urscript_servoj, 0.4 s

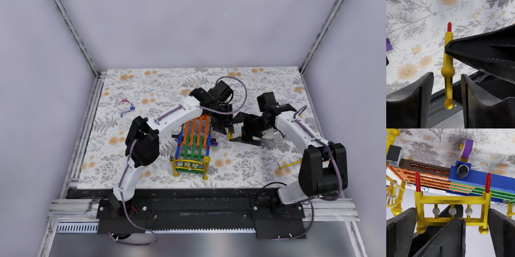R joints 10 85 59 -48 -27 104, 286 -142 131, 16 49 -85, -99 4 -16, 76. L joints -49 126 117 -53 14 -47, 290 -122 135, 12 -50 -86, -12 -86 49, 31. Camera -180 10 949, 51 2 -86, 0 -100 -2
servoj([0.1756, 1.4901, 1.0380, -0.8452, -0.4732, 1.8133]) # right
rq_move(28) # right
servoj([-0.8597, 2.1961, 2.0334, -0.9262, 0.2496, -0.8285]) # left
rq_move(161) # left

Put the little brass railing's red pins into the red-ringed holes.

rq_move(151) # right
servoj([-0.8603, 2.1902, 2.0343, -0.9242, 0.2541, -0.8323]) # left
rq_move(172) # left
